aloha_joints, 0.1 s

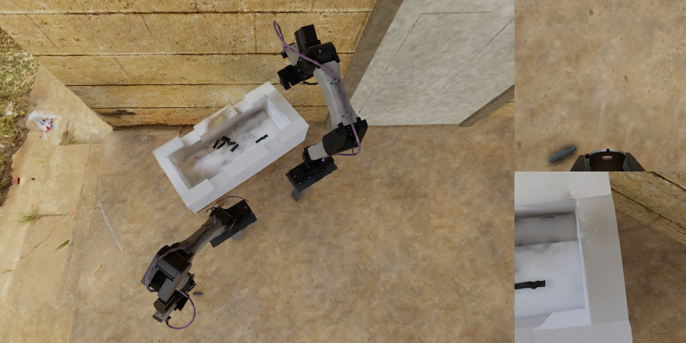R joints -13 74 89 -79 -5 -10, 270 -261 748, 45 -3 -89, -4 -100 1, 87. L joints 113 135 44 37 2 -8, -152 586 336, -20 56 -81, 88 47 11, 11. Camera -211 201 1585, 27 -17 -95, -54 -84 0
[1.968, 2.358, 0.771, 0.645, 0.031, -0.136, 0.12, -0.234, 1.290, 1.547, -1.374, -0.079, -0.176, 0.97]

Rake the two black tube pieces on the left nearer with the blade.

[1.881, 2.311, 0.855, 0.394, 0.012, -0.084, 0.00, -0.234, 1.290, 1.547, -1.374, -0.079, -0.176, 0.98]
